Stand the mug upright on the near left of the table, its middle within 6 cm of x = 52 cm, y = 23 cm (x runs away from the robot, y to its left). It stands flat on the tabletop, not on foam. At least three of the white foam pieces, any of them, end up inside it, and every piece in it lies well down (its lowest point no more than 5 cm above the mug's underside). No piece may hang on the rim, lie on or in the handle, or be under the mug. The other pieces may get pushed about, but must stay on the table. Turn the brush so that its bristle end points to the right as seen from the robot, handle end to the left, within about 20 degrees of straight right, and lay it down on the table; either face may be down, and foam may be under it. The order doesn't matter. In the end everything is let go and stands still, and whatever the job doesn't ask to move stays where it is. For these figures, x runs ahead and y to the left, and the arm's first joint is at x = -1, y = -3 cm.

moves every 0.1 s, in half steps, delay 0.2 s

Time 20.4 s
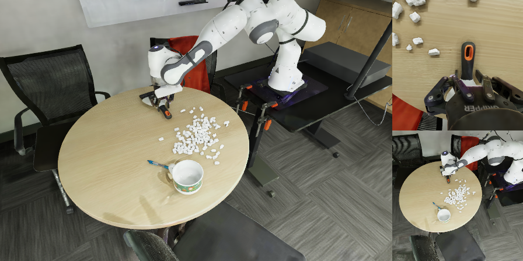C544 R457689492499600500414499449057e564568491

R518428447499458496483
R520456441501450496483
R518482441501446496486
R514500439501444496500
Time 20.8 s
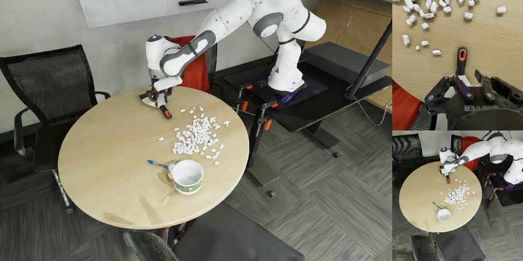C544 R457677484499600499422499437043e566562491

R511504438501442496500
R503500436501442498500
R497496434500440500500
R495496433502440501500
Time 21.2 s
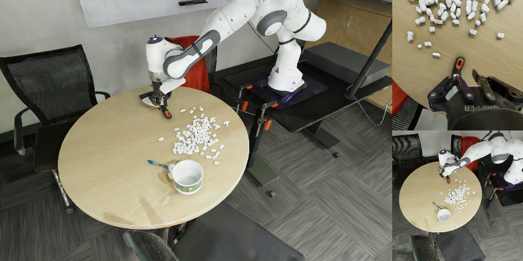C544 R460677475500600499441500419039e568561489

R495498435502440501500
R495498435503442499500
R493502434503442499500
R490504435503442499500
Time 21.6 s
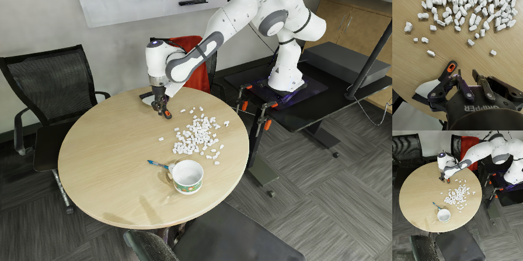C544 R461676464500600499465499406039e569562488

R488510437502442501500
R486516436502442501500
R485520438502442501500
R483522437502442501500
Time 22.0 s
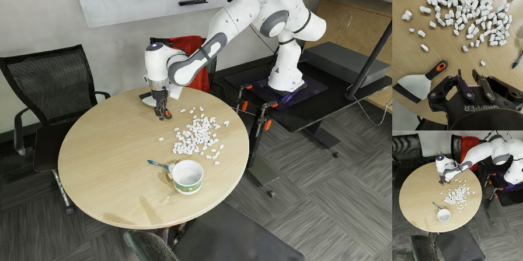C544 R463675453500600499492499400039e569564487

R482526441502444501500
R480528447502448501500
R481526458502456501500
R479528468502464501500
